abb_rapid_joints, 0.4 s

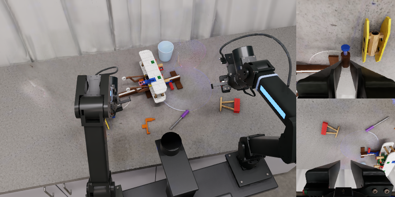R joints -5 64 45 -45 0 1, 257 -275 254, 41 -5 -91, 10 99 0, 24. L joints -15 124 60 -5 -5 -17, 396 156 53, 34 -1 -94, -5 100 -2, 15. Camera -237 174 1146, 50 -14 -85, -28 -96 0
T_ROB_R: MoveAbsJ [-4.8,63.9,45.0,-45.5,0.3,0.6], vmax, fine, tool0;
T_ROB_R: g_MoveTo 23.8;
T_ROB_L: MoveAbsJ [-14.9,124.4,59.9,-5.4,-5.4,-17.5], vmax, fine, tool0;
T_ROB_L: g_MoveTo 15.4;

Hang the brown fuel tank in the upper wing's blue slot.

T_ROB_R: g_MoveTo 22.9;
T_ROB_L: MoveAbsJ [-13.0,118.0,58.9,-4.2,8.1,-41.9], vmax, fine, tool0;
T_ROB_L: g_MoveTo 0.0;
